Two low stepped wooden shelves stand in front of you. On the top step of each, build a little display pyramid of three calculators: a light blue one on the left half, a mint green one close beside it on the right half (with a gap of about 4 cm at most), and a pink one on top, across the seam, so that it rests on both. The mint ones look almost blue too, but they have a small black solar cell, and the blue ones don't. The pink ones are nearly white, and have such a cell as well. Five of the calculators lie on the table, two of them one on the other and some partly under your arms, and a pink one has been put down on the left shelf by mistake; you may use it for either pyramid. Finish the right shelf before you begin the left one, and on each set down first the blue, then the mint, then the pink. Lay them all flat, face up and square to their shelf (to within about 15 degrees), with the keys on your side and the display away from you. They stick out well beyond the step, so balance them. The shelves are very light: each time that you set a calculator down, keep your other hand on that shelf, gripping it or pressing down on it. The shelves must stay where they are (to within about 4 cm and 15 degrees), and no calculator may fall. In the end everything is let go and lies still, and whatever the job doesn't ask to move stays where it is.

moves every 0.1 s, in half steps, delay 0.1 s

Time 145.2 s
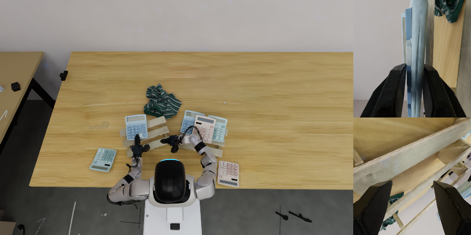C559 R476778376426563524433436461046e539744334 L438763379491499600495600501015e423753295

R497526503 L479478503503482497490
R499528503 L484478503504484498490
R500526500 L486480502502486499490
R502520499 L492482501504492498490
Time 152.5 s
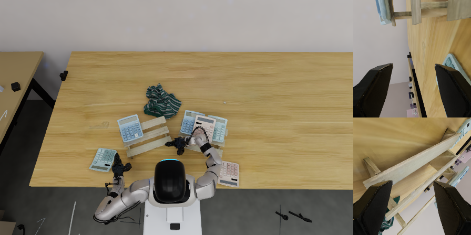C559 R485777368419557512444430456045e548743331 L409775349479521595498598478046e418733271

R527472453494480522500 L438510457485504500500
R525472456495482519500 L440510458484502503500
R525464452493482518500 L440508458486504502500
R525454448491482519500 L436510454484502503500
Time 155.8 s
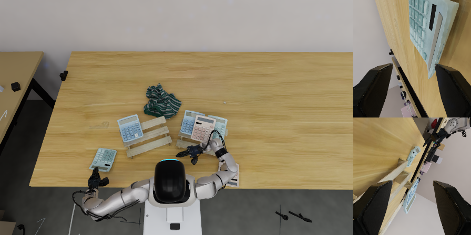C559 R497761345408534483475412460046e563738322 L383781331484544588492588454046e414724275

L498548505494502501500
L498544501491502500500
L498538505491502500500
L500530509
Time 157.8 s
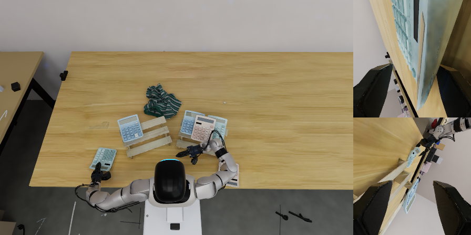C559 R497761345408534483475412460046e563738322 L381792341484545588491588453046e415738284

L503506497
L504504498
L504504498
L502504499
hold
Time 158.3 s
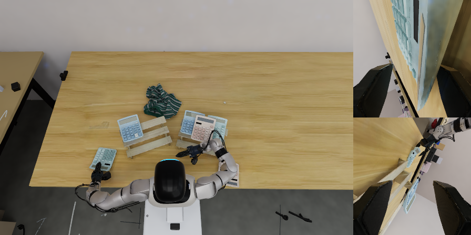C559 R497761345408534483475412460046e563738322 L381792341484545588490588453046e415738284

L501504497
L501504497
hold
hold
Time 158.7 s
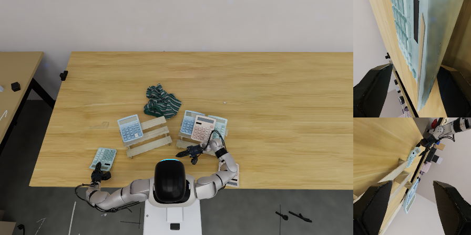C559 R497761345408534483475412460046e563738322 L381792341485545588490588453046e415738284

L502502499500500500460
L502502499500500500460
L497494503503500501468
L493484510506500504485
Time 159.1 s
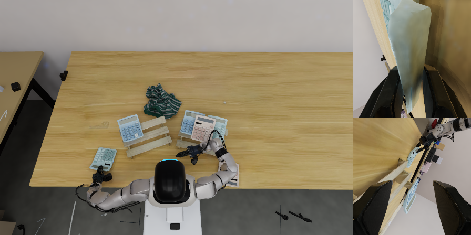C559 R497761345408534483475412460046e563738322 L382795340486549586492586449016e415739284

L493484510506500504485
L493484510505500502485
L494470507
L495454504
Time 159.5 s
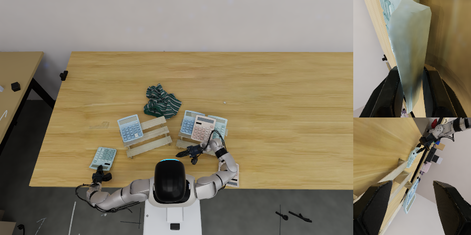C559 R497761345408534483475412460046e563738322 L382793340486548587491586450016e415737283

L502442504504500500490
L511440504508502499490
L534456492519514498490
L552474479528524499490
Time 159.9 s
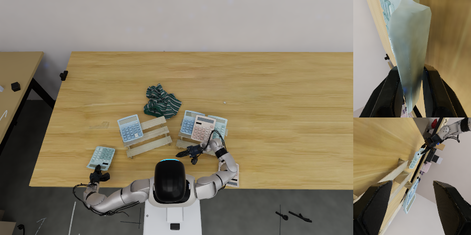C559 R497761345408534483475412460046e563738322 L383784338488546588489587452016e414731279

L569490472529534501490
L576498469522538501490
L578498473519540503490
L580498478516540502490
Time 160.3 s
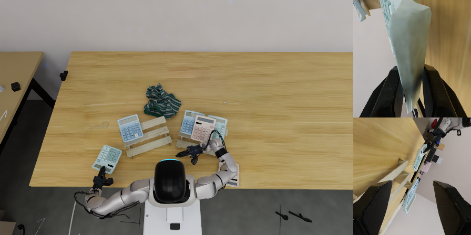C559 R497761345408534483475412460046e563738322 L393782335504532595482593469016e415731277

L581496486517542504490
L581496491515542504490
L582494497513542505490
L584492503513544505490
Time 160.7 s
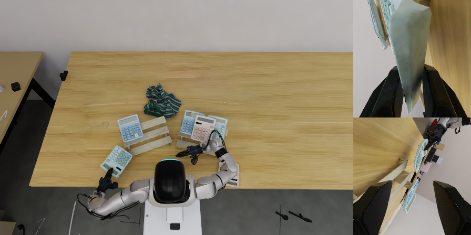C559 R497761345408534483475412460046e563738322 L406780333526522594474595485016e415732276

L583490510513544505490
L582488512514544507490
L583488514512544508490
L583486516512544508490
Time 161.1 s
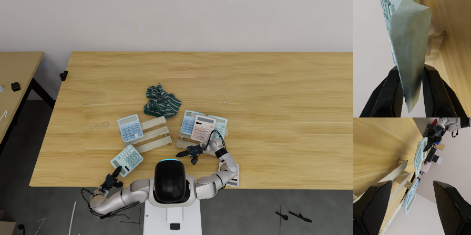C559 R497761345408534483475412460046e563738322 L421777336551515585467594503016e414732278

L582486519510544507490
L581486521510544507490
L581488521508544509490
L581488519508544509490
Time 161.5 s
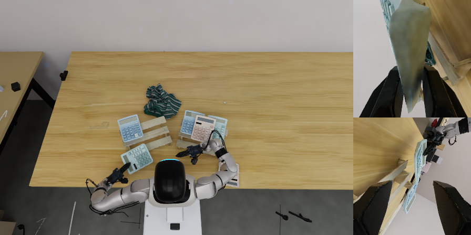C559 R497761345408534483475412460046e563738322 L434774341570512570465592519016e413732283

L581488519508544508490
L581488519508544508490
L580488518508544508490
L574492514505540507490
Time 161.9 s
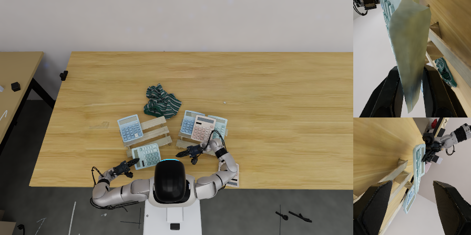C559 R497761345408534483475412460046e563738322 L445771345584512553467588532016e413733288

L555496506504530505490
L544498505502524504490
L540496507503522503490
L539494509503520503490
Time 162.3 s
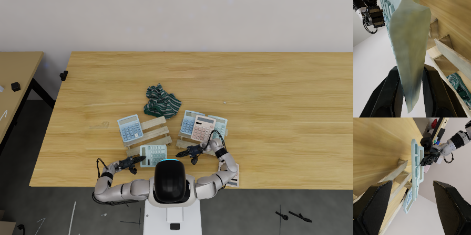C559 R497761345408534483475412460046e563738322 L454769348592514537470586542016e413735294

L533496505503516503490
L526496504503514503490
L523496503503512501490
L521496504503510501490
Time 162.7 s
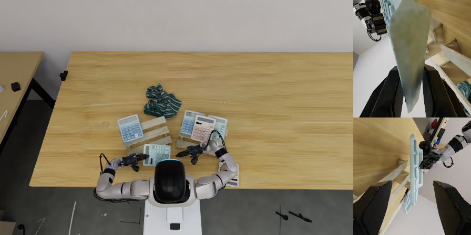C559 R497761345408534483475412460046e563738322 L458769349594515530472585545016e413736297

L521496504502510499490
L522494506504510500490
L519494505504510500490
L512494503502506499490
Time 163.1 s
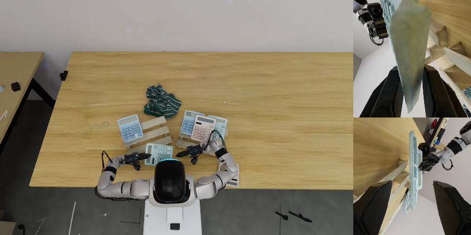C559 R497761345408534483475412460046e563738322 L461768350595516525473584548016e414737300

L510496502
L507496501
L508494503
L508494503
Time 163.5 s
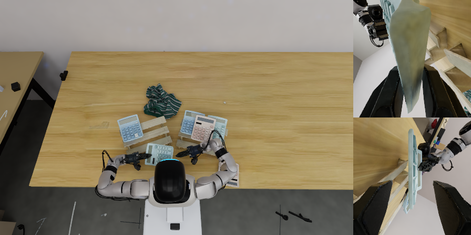C559 R497761345408534483475412460046e563738322 L461769350596516524474584547016e414737300

L508494503
L505496502
L503496501
hold
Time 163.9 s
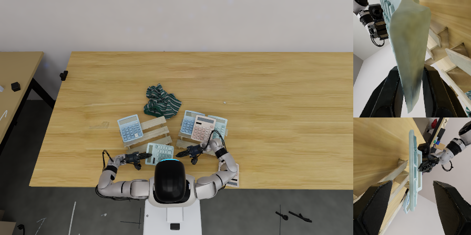C559 R497761345408534483475412460046e562738322 L462768350596515524475584548016e414738300

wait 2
R493500503499496498500
R484498507499494498500
R475504507498492496500
R471512504496494495500
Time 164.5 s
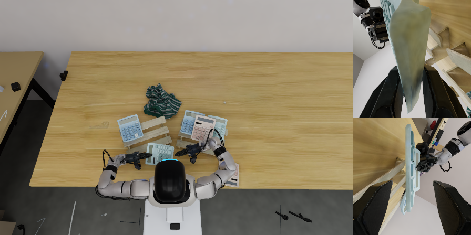C559 R494759346408534481477412458046e560738325 L462768350596515524475584548016e414738301

R469516498498496495500
R470518496
R473514492
R478510494e493500505
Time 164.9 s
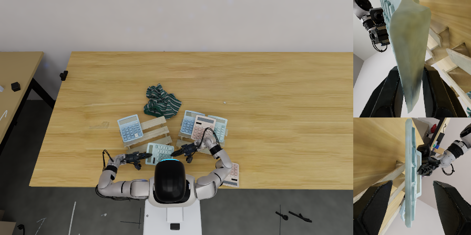C559 R490761346409536479475413458046e557739327 L462768350596515524475584548016e414738301

R482510493e495500504
R484510494
R482508495
R484508494
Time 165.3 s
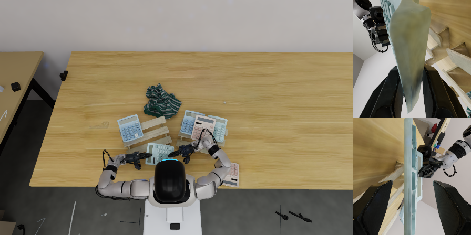C559 R486763346409536479475413458046e556740328 L462768350596515524475584548016e414738301

R484506494
R491506495
R496504495
R498504496
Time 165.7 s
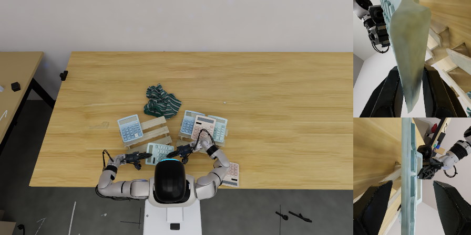C559 R484763345409536479475413458046e555741328 L462768350596515524475584548016e414738301

R498504496
R498504496
R500504496
R500504496
R499502498
hold
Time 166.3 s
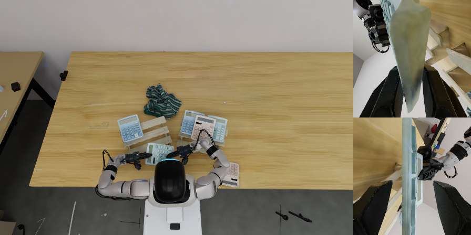C559 R484764345409536479475413458046e555741328 L462768350596515524475584548016e414738301

hold
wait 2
R500498500500500500460
R500500500500500500460
R500500500500500500467
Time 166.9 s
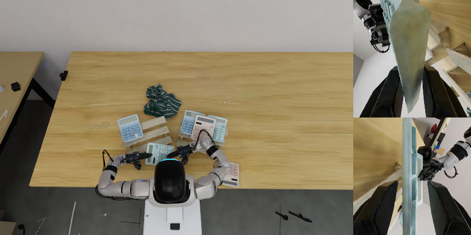C559 R484764345409536479475412459013e555741328 L462768350596515524475584548016e414738301

R500498500500500500487
R500498500500500500488
R500498500500500500488
R500498500500500500488
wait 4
L500502500501500502531
L500502500501500502531
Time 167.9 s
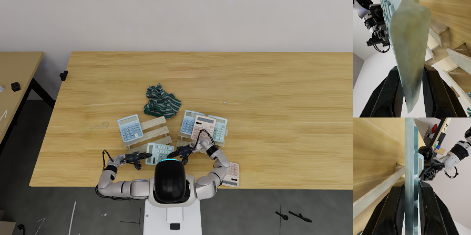C559 R484764345409536479475412459012e555741328 L462768350596515524475584548019e414737301

L500502500500500500525
L499502498500500500507
hold
hold
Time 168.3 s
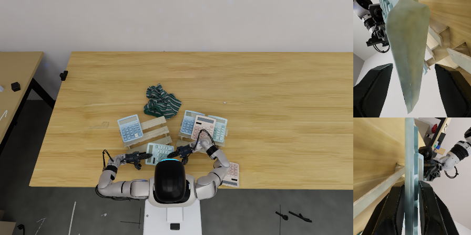C559 R484764345409536479475412459012e555741328 L462768350596515524475584549046e414737301

hold
L488500497
L477498493
L451494487
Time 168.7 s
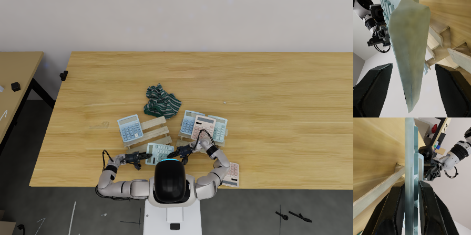C559 R484764345409536479475412459012e555741328 L461767350596515523475584549046e414737300

L431492482
R501498506498504501490 L431492487
R502494514497506503490 L441494489499498503500
R502486539493520505490 L473500499493496510500
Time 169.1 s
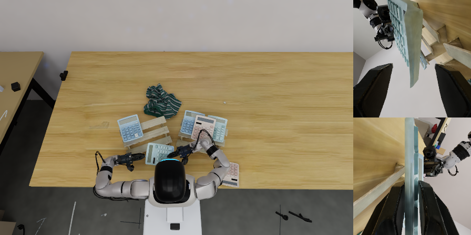C559 R484764345409536479475412460012e555741328 L450766347596514524475584549046e413733299

R501480563492530508490 L498504510492494517500e495472502
R497472578490540511490 L520508520489490520500
R497472582488542512490 L528508525487488521500
R490472581488544516490 L529514527485488522500
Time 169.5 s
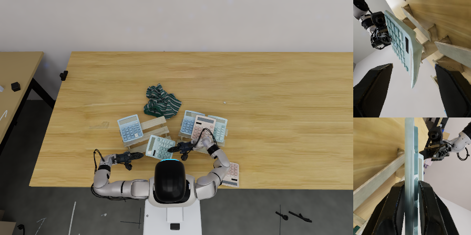C559 R484760356405531495471409470012e554741328 L451767350592527528463582544046e412730300

R487476580488544516490 L524512529486490523500
R483478577490544517490 L514514531488488523500
R483482575490542517490 L509516531486488523500
R477486571491542519490 L504518533486490523500
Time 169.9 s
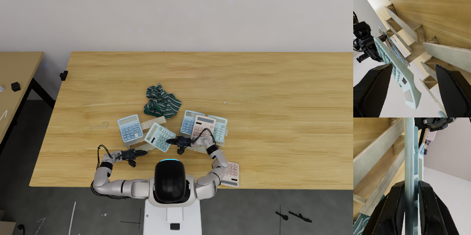C559 R481757367404524514473406481012e553743328 L453769355586541531450579536046e412729302

R474490570491544519490 L499520533486490523500
R470494566491544519490 L489528531484490524500
R466494563494542520490 L481530532485488526500
R461498556494542522490 L483532527487492521500
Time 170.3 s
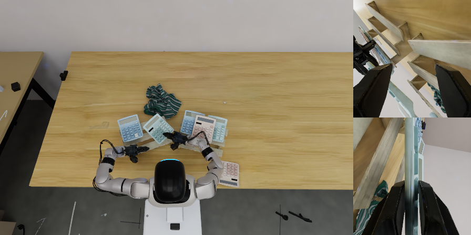C559 R475756379409513539483402494012e546749328 L453772362576557532435571528046e413730307

R464504553496540517490 L484534518491494515500
R477506538498530510490 L488528507493496510500
R481508530499522507490 L491530504497498508500
R477510521500518509490 L496530502
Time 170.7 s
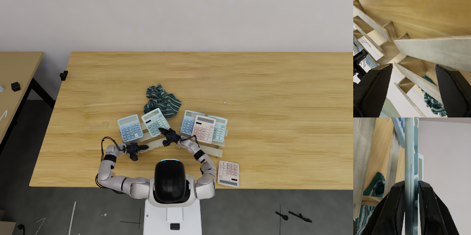C559 R470756387417507556491400499012e538753327 L451777364571563532430568523046e415731310

R472510516500516509490 L497532503
R477510512501514506490 L497528503
R479510507502510504490 L496526502
R485508500503506501490 L498516501
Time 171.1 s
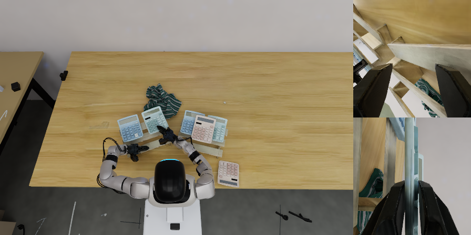C559 R467757390422503563497400501012e534755327 L451781364571563532430567523046e415733311

R484506498503504501490 L497514499
R481504497503504501490 L500516500
R477506497502504504490 L500520500
R480504498501504502490 L499524498
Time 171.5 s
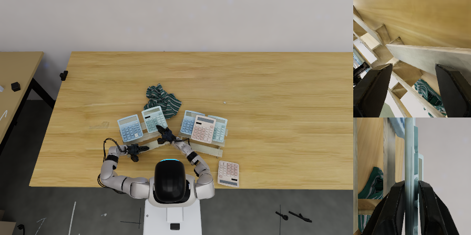C559 R465758392426501567500400501012e531755326 L451782365572561533431568525046e416734311

R483504496 L496524495495498504500
R486500493 L497522493493498505500
R487498490 L495522489492498508500
R484496489504496500490 L495522489492500506500
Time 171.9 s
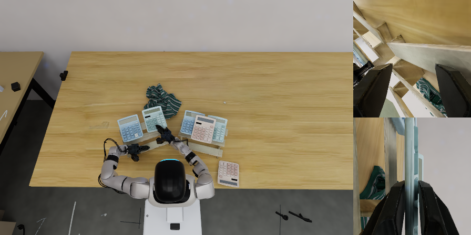C559 R465759393428501569500400502012e529756326 L451782366573560534432569525046e416735312

R484496489504496500490 L493522490492500506500
R484496489504494498490 L493522490493500505500
R490498491 L495522489494500507500
R493498494 L495522489494498507500
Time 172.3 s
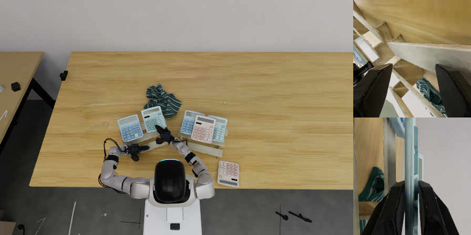C559 R464758392427500568500400501012e529756326 L451782366573560534432569525046e416735312

R497498497 L493522490492498508500
L493522490492498508500
L493522490492498508500
L493522490492500506500
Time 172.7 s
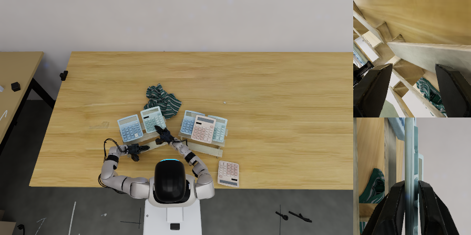C559 R463758391426501567500400500012e529756326 L452782366573560534432568526046e416735312

L493522490492500506500
L493522490492500506500
L493522490492498508500
L493522490492498508500
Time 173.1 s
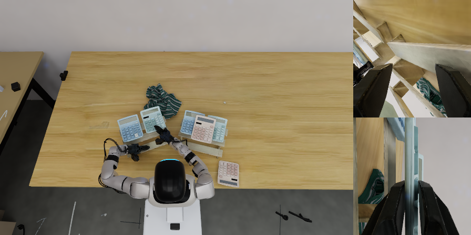C559 R463758391426500567500400500012e529755326 L452782366573559534432569526046e416735312

R498506501 L495522489492498508500
R499512503 L493522490492498508500
R497520503 L493522488492500508500
R496522502 L493522488492500506500
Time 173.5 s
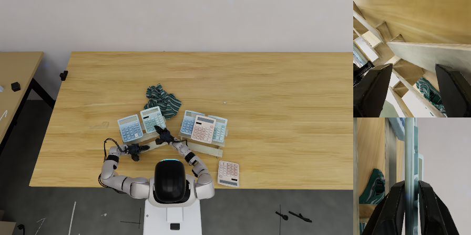C559 R463759392426500567499400500012e528755327 L452782366573560534432568525046e416735312

R494522501501500502490 L493522488492500508500
R496520502 L493522488492500508500
R496516502 L495520489494500507500
R498516501 L493520490494498507500
